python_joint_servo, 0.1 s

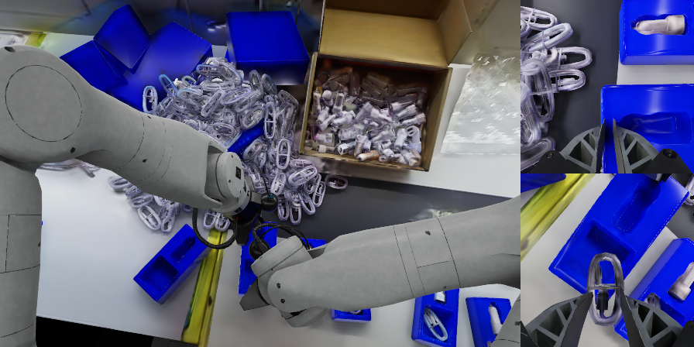R joints 3 -59 -34 -131 136 20 -59, 237 -27 98, 13 11 -98, 66 -75 0, 29. L joints -20 -82 65 -99 -94 8 -9, 369 11 61, 4 -33 -94, -100 -9 -2, 9. Camera 113 -25 838, 44 6 -90, 14 -99 0
right.servo_j([0.050, -1.032, -0.593, -2.293, 2.381, 0.357, -1.024])
right.gripper.move(0.029)
left.servo_j([-0.352, -1.427, 1.132, -1.734, -1.646, 0.137, -0.161])
left.gripper.move(0.009)

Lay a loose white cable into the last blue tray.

right.gripper.move(0.017)
left.servo_j([-0.310, -1.465, 1.101, -1.724, -1.664, 0.138, -0.139])
left.gripper.move(0.000)
